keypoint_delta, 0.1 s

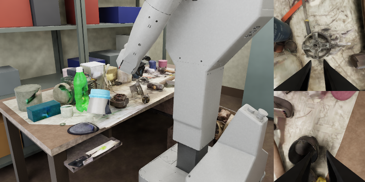R 372 412 1867, -31 94 15, 44 0 90, 35. L 18 394 1512, 18 95 26, 61 10 -79, 28. Camera 463, 0 32 95, 100 0 0

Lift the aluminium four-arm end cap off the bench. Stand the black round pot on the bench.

R499505501497499493501500502 L501508505497499504502500497
